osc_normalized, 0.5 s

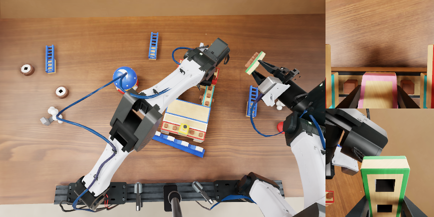R 345 -245 269, 80 59 -12, 43 -41 80, 31. L 419 -112 64, 36 -9 -93, -28 -96 -1, 31. Camera 61 29 780, 30 -1 -95, -2 -100 0

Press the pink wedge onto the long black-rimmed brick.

[0.000, 0.000, 0.000, 0.000, 0.000, 0.000, 1.00, 0.001, 0.001, -0.002, 0.000, 0.000, 0.003, 1.00]
